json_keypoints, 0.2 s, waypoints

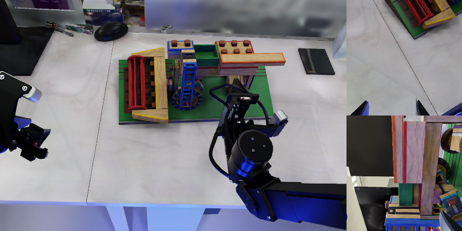R 425 -120 175, 100 7 2, 2 1 -100, 87. L 283 264 202, 65 -28 -71, -40 -92 -1, 44. Camera -10 8 700, 57 0 -82, 7 -100 5
{"right": {"points": [305.1, -129.3, 172.8, 423.8, -120.8, 228.7, 425.8, -120.1, 121.6]}, "left": {"points": [205.1, 297.2, 287.7, 270.0, 234.8, 202.2, 295.5, 293.1, 202.6]}}

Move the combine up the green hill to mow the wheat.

{"done": true}
